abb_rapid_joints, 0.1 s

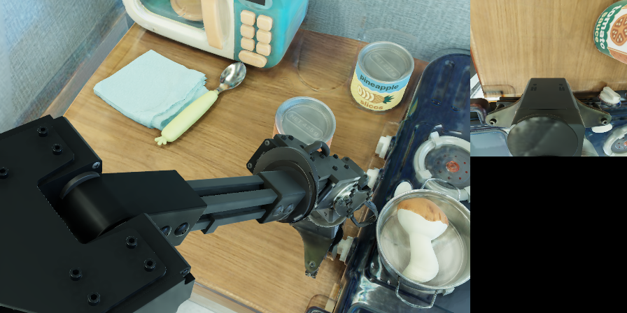R joints -22 10 31 1 36 -117, 297 -116 28, 14 -7 -99, 99 8 13, 11. Camera 33 -148 594, 46 25 -85, 48 -88 0
MoveAbsJ [-21.8,10.0,30.7,1.3,36.0,-117.0], vmax, fine, tool0;
g_MoveTo 11.2;

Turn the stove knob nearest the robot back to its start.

MoveAbsJ [-21.2,11.3,28.1,-1.2,40.2,-114.4], vmax, fine, tool0;
g_MoveTo 0.0;
